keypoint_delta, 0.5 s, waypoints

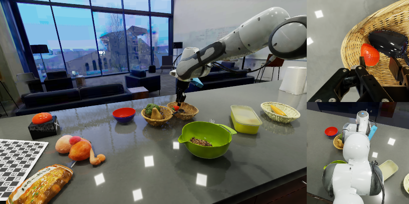R 149 340 896, -14 96 23, 7 24 -97, 45. Camera 416, -1 35 94, 100 4 0

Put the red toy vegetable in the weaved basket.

R485548513500498501499498510
